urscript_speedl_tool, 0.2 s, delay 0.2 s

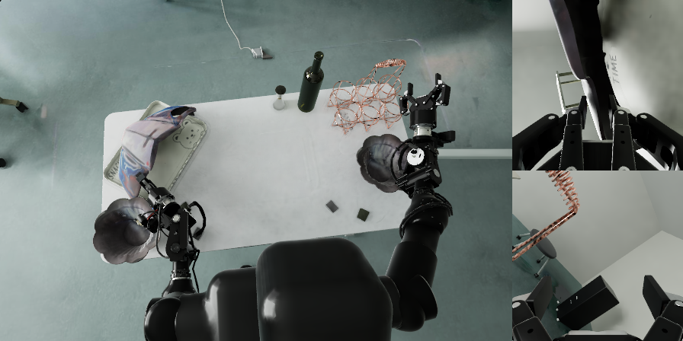R 521 877 589, 11 -14 98, 54 -82 -18, 87. L -414 1071 320, -67 38 64, 24 93 -30, 30. Camera 1166, -1 95 31, 100 1 0

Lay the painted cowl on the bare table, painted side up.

speedl(in_tool([0.000, 0.000, 0.000, 0.00, 0.00, 0.00]), a=5) # right
rq_move(0) # right
speedl(in_tool([-0.003, -0.003, -0.001, 0.00, 0.00, 0.00]), a=5) # left
rq_move(255) # left
